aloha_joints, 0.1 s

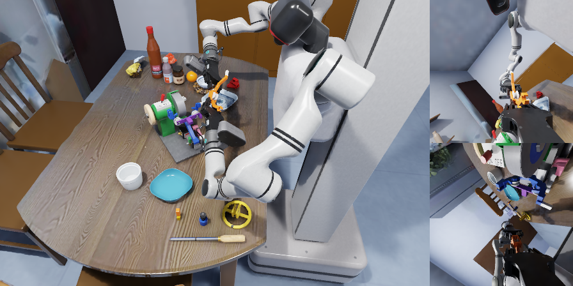R joints 36 85 -113 -47 -40 -95 207, 286 -70 269, -20 96 -19, -67 -28 -69, 32. L joints -29 -93 160 60 159 -70 199, 286 -11 247, 19 -96 18, -67 -26 -69, 23. Camera 158 725 807, 11 -70 -71, -99 -15 -1
[-0.501, -1.615, 2.793, 1.040, 2.783, -1.230, 3.471, 0.37, 0.635, 1.492, -1.976, -0.827, -0.701, -1.663, 3.610, 0.49]

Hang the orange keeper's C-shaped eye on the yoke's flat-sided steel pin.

[-0.501, -1.615, 2.793, 1.040, 2.783, -1.230, 3.471, 0.00, 0.631, 1.501, -1.979, -0.849, -0.704, -1.641, 3.618, 0.49]
